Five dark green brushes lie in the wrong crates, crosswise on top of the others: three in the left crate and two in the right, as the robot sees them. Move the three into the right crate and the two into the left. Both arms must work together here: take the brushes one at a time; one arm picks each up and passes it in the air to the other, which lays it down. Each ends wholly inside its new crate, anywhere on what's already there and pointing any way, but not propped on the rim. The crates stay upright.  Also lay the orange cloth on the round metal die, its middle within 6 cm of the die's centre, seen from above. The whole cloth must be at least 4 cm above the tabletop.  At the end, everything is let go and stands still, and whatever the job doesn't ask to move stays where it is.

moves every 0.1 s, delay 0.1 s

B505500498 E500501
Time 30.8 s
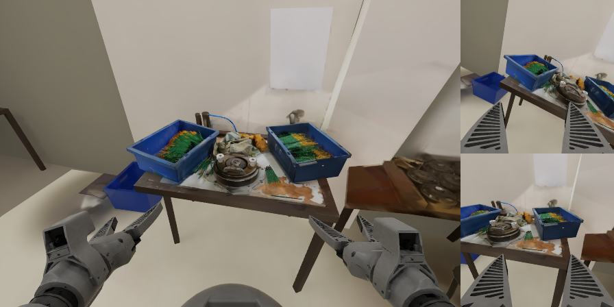C532 R569604331502537593600497499119e547561169 L436601333498535594595470513119e453561169 E500533

B510500499
B515500500
B519499500
B521499500
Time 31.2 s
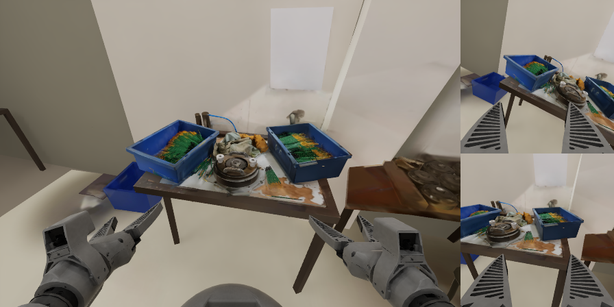C532 R571599336501537593600497500119e550556174 L438596337497535594594470514119e456556173 E500533

B521499500
B521499500
B521499500
B521498500
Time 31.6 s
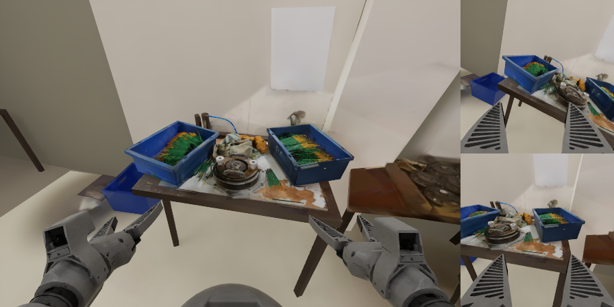C532 R574605335502537593600497499119e553562173 L441602337498535594595470513119e458562173 E500533

B521498500
B522498500
B522498500
B522498500
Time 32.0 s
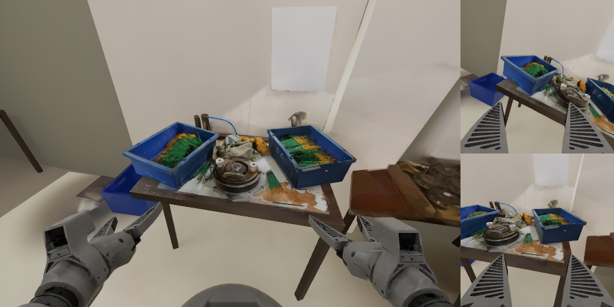C532 R573602338501537593600497500119e552560176 L439600339497535594594470514119e458560175 E500533

B521498500
B521498500
B521498500
B521498500
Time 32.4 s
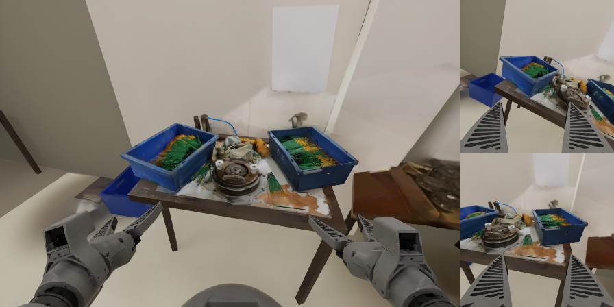C532 R573604335502537593600497500119e552561173 L440601336498535594594470513119e458561173 E500533

B521498500
B522497500
B522497500
B522497500
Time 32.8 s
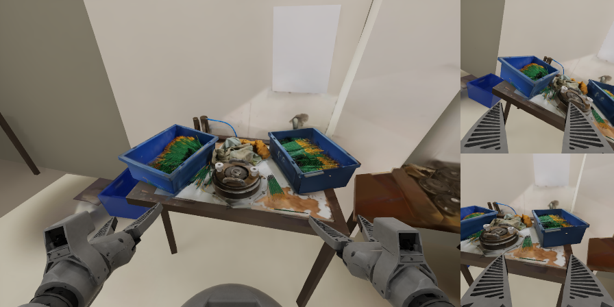C532 R575604334501537593600497500119e554562171 L442602335498535594594470513119e459562171 E500533

B521498500
B521498500
B521498500
B521498500
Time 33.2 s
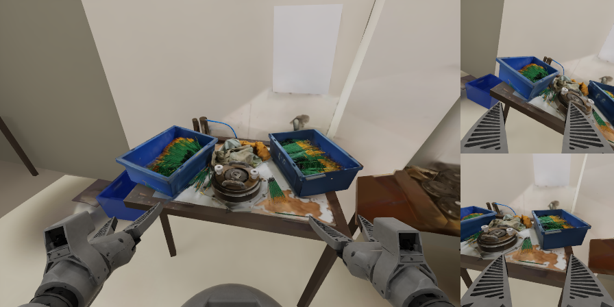C532 R570604335501537593600497501119e550561173 L437601335497535594594470514119e456561172 E500533

B521498500
B521497500
B521497500
B522497500
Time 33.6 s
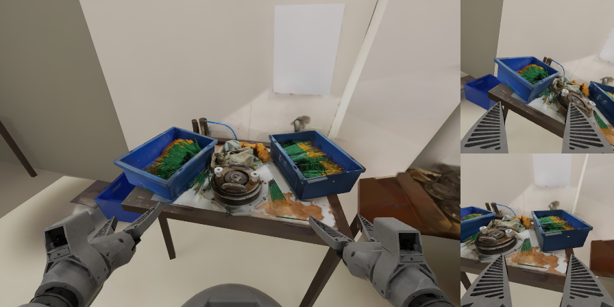C532 R578603335501537593600497500119e557560173 L445600336498535594594470514119e463560172 E500533

B522498500
B522498500
B522498500
B521498500
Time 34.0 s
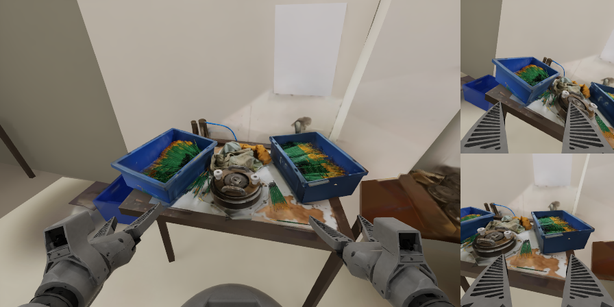C531 R575602338500537593600497501119e556559175 L442599337497535594594470515119e462559174 E500533

B521498500
B521498500
B521498500
B521497500
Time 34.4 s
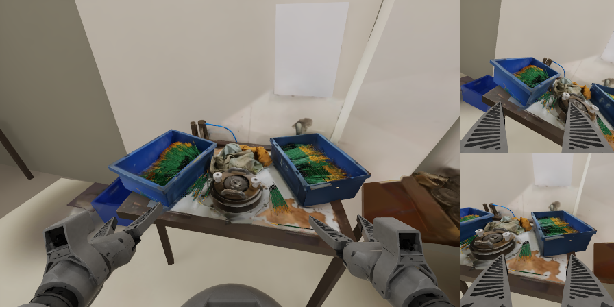C533 R571608338501537593600497501119e551565176 L437605338497535594594470514119e457565174 E500533

B521497500
B521497500
B521498500
B522498500
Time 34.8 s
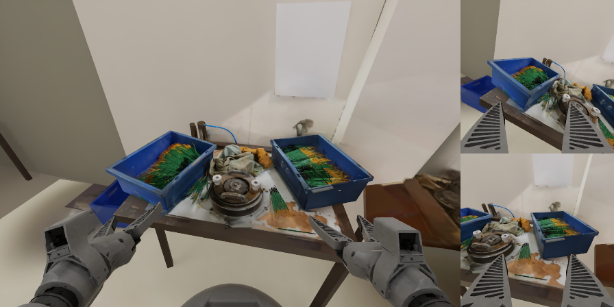C532 R574605336501537593600497500119e553562174 L441602337498535594594470514119e459562173 E500533

B522498500
B522498500
B522498500
B521497500
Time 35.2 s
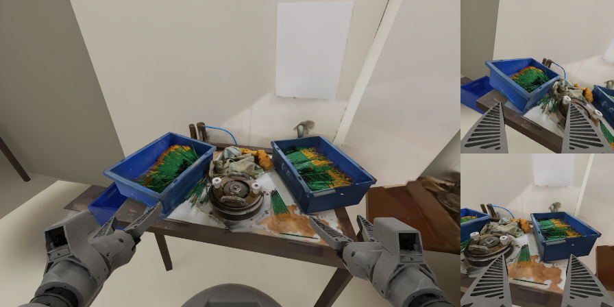C531 R573604338501537593600497500119e552561175 L440601339498535594594470513119e458561175 E500533

B521497500
B521497500
B521498500
B521498500
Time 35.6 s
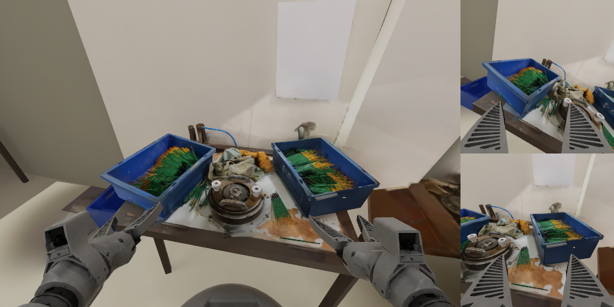C532 R574604338502537593600497499119e552562176 L441602340498535594595470513119e458562176 E500533

B521498500
B521498500
B522498500
B522498500
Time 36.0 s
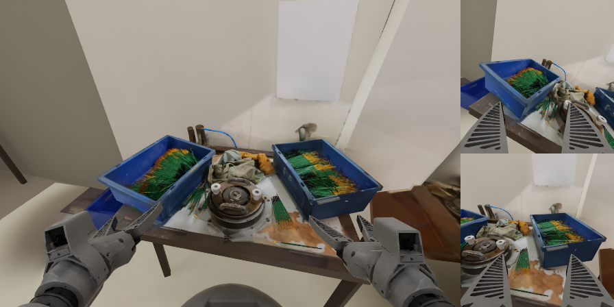C532 R573603338501537593600497500119e552560176 L440600339498535594594470514119e458560175 E500533

B522498500
B522497500
B521497500
B521497500
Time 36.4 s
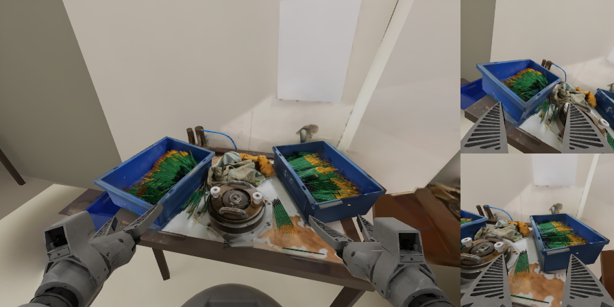C532 R572606338501537593600497501119e552564175 L439604338497535594594470514119e458564174 E500533

B521498500
B521498500
B521498500
B521498500
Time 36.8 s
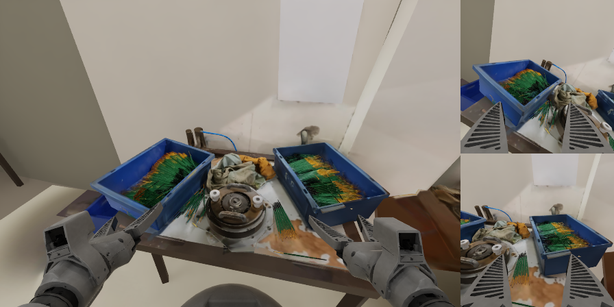C532 R575606335501537593600497501119e555563173 L442603335497535594594470514119e461563172 E500533

B521498500
B521498500
B521497500
B522497500
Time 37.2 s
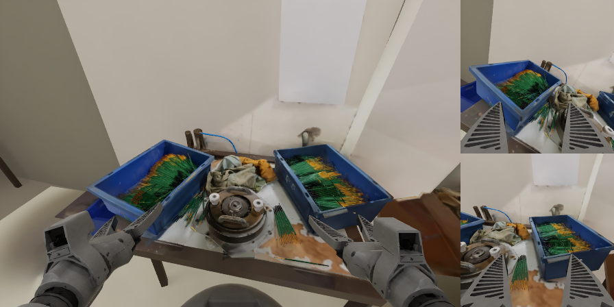C532 R575603340500537593600497501119e555560177 L442600340497535594594470514119e461561176 E500533

B522497500
B522498500
B522498500
B521498500
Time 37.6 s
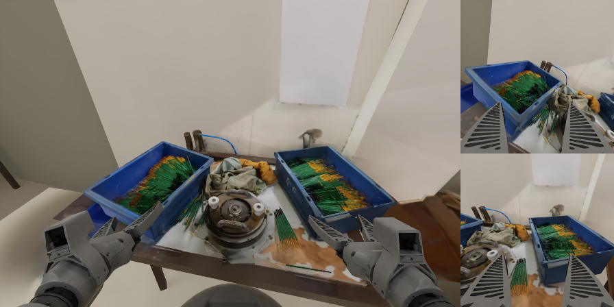C532 R572605339500537593600497501119e553562177 L438602339496535594594470515119e458562175 E500533

B521498500
B521498500
B521498500
B521497500
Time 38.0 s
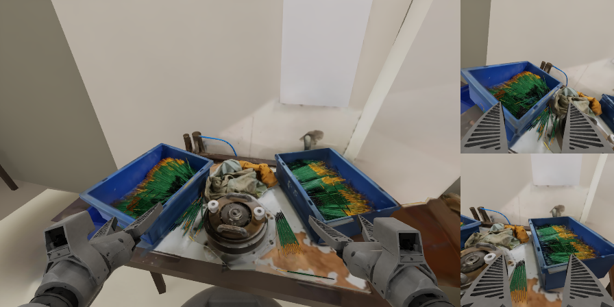C532 R579602338500537593600497501119e560559175 L446599337496535594594470515119e466560173 E500533

B521497500
B522497500
B522498500
B522498500
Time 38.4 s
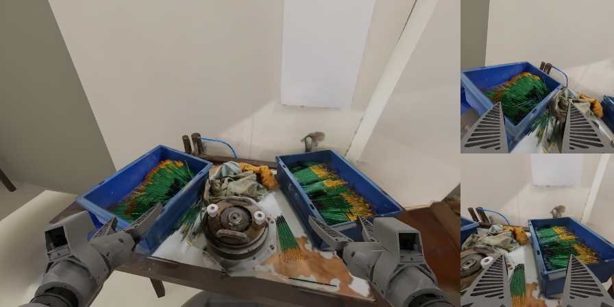C532 R572604338500537593600497501119e553562176 L439602338497535594594470514119e459562174 E500533

B517498500
B511498500
B506498500
hold
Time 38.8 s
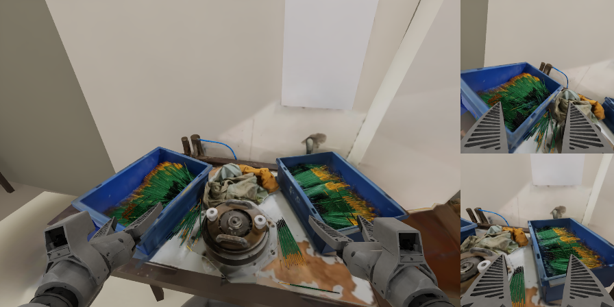C533 R570605334503537593600497498119e545563172 L437603338499535594595470512119e451563174 E500533

hold
hold
R494498513497499504492 L498500504498502500500
R488496527495499508492 L497500508496504501500
R487490531496499508500 L499496511497505501500e473528516
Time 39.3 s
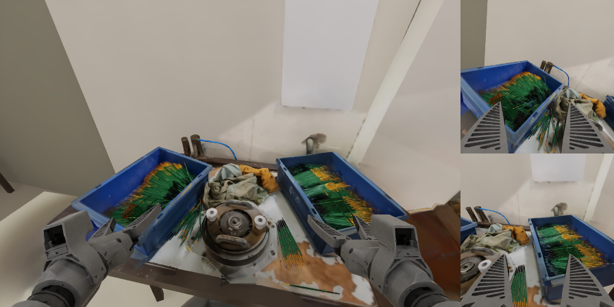C533 R568607336501541591600501498112e546570177 L435604338500538593595471511119e449567176 E500533

R486489532496499508490 L498495517495508501488e463546534
R483489534495498509490 L496497522492511502488
R484488532496498509496 L498493524494510502495
R481487532500498509491 L497491526494510502493e430540571
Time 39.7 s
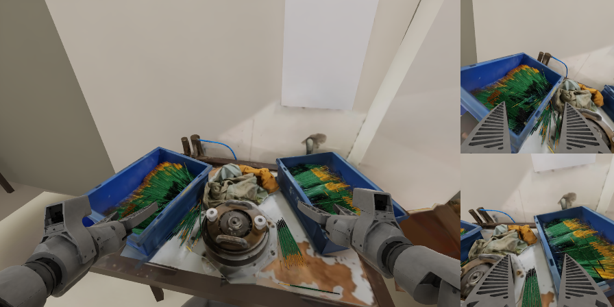C533 R562606348494549587599512500099e546594203 L433605343509547588596473504106e437583189 E500533

R488490520498499505491 L498492519497507502493e434509537
R488495519493499505495e581521564 L491498518493508504500e410489538
R490498519490498505500e586517569 L489501517492508504500e413481539
R483496526487497507491e631500569 L486502521490511506492e407467549
